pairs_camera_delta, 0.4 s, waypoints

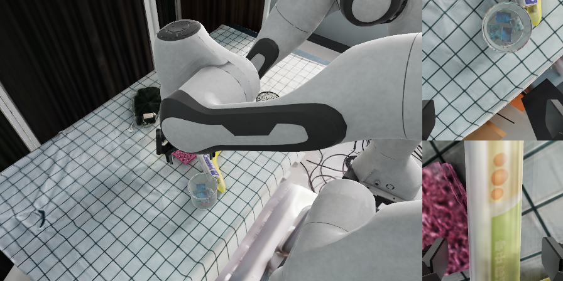R -47 15 1089, -19 75 63, 91 -10 41, 70. L -47 40 728, 1 64 77, 99 -11 8, 85. Camera 880, -1 -64 -77

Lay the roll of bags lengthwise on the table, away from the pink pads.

R: position x=+1 y=+0 z=+0 rotation rx=+0.0 ry=+0.0 rz=-0.1 grip=-4 | L: position x=+0 y=+0 z=+0 rotation rx=+0.1 ry=-0.1 rz=-0.1
